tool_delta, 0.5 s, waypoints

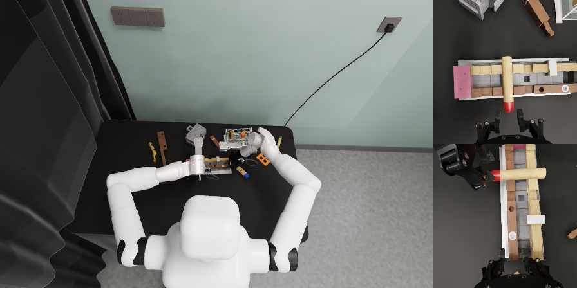R 103 1226 647, -49 87 -4, -6 1 100, 27. L -40 1217 600, 7 92 38, 99 -10 6, 28. Camera 1309, 2 85 53, 100 -3 0

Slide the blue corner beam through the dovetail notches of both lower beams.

R500501496500501499501 L502500494500501500501
